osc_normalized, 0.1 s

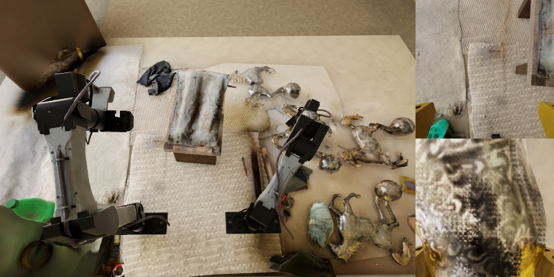R 448 -523 68, 23 -27 -94, -80 -60 -2, 85. L 275 259 453, 48 -1 -88, -2 -100 0, 94. Camera -92 -49 1026, 47 0 -88, -1 -100 -1

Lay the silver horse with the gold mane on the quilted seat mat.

[0.001, -0.002, -0.027, 0.000, 0.000, 0.000, 0.07, 0.000, 0.000, 0.000, 0.000, 0.000, 0.000, -1.00]
